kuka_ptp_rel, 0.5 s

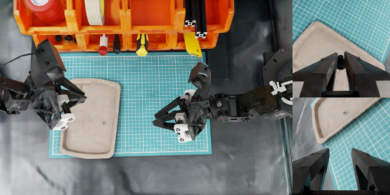R joints 22 6 54 32 -36 30, -97 -62 91, -3 89 -45, 69 -31 -66, 27. L joints -18 -19 48 40 28 -80, -48 122 157, 9 -67 -74, -87 -41 26, 6. Camera -176 -5 800, 18 -4 -98, -3 -100 3

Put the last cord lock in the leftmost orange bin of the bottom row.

R: PTP_REL {A1 -6.79, A2 -10.24, A3 -5.88, A4 -18.02, A5 33.51, A6 18.85}
R: GRIP(32.3)
L: PTP_REL {A1 -8.17, A2 0.58, A3 -1.28, A4 12.02, A5 24.01, A6 -20.74}
L: GRIP(0.0)
